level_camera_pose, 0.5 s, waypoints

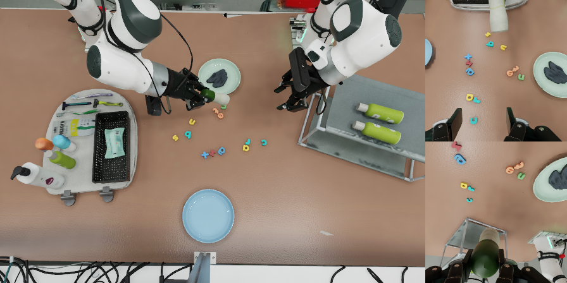R -15 719 406, 69 71 15, -22 0 98, 37. L 223 747 405, -53 85 -2, -5 -1 100, 61. Camera 1035, 1 95 33, 100 -1 0
R496680351569571515478500598037 L556687351447585498495499600061

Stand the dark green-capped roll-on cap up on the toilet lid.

R496680351569571515478500598000 L609687349477597504515500599075
